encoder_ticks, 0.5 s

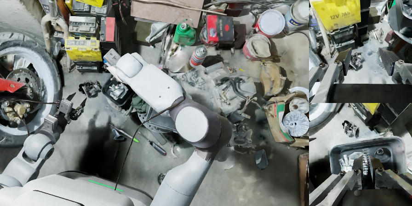R joints 44 81 -102 84 111 -40 -8, 480 71 336, 3 26 -96, 90 -43 -9, 13. L joints 102 -69 -28 -128 -20 33 -7, 367 209 278, 79 -12 -61, -14 -99 2, 51. Camera 256 -147 1624, 13 3 -99, 29 -96 0
2550,2965,891,3008,3316,1598,1960,13,3211,1263,1725,590,1825,2422,1969,51

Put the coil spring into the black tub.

2483,3001,856,2951,3302,1641,1964,0,3211,1263,1725,590,1825,2422,1969,50
